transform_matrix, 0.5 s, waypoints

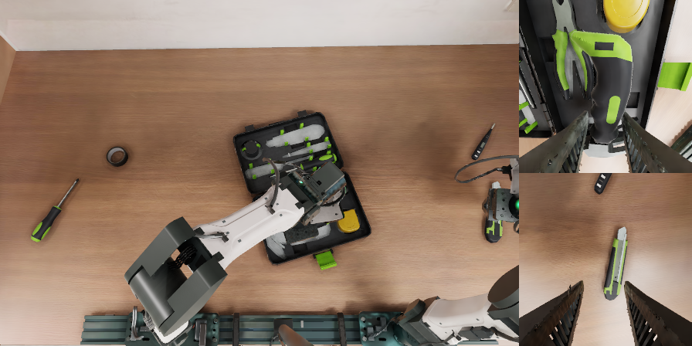R 256 -483 77, 24 -10 -96, -14 -99 6, 56. L 225 -21 66, 5 -6 -100, -97 -26 -3, 43. Camera 38 45 886, 35 2 -93, 0 -100 -2
right matrix: 0.959 -0.144 0.244 0.256 -0.123 -0.988 -0.097 -0.483 0.255 0.063 -0.965 0.077; gripper: 0.056
left matrix: 0.253 -0.966 0.046 0.225 -0.965 -0.255 -0.059 -0.021 0.069 -0.029 -0.997 0.066; gripper: 0.043

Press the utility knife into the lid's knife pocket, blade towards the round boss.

right matrix: 0.919 -0.268 0.290 0.261 -0.235 -0.961 -0.145 -0.511 0.318 0.065 -0.946 0.069; gripper: 0.057
left matrix: 0.279 -0.960 0.003 0.213 -0.960 -0.279 -0.007 -0.019 0.008 -0.001 -1.000 0.036; gripper: 0.000
